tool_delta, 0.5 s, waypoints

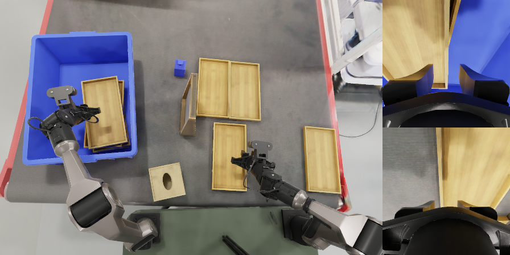R 298 883 130, -3 87 49, -100 -5 4, 35. L -333 822 269, -9 88 46, -98 1 -22, 35. Camera 952, 8 96 25, 100 -8 0

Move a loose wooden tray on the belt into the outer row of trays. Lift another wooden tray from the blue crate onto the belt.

R512487508507501498501 L500500500500500500501
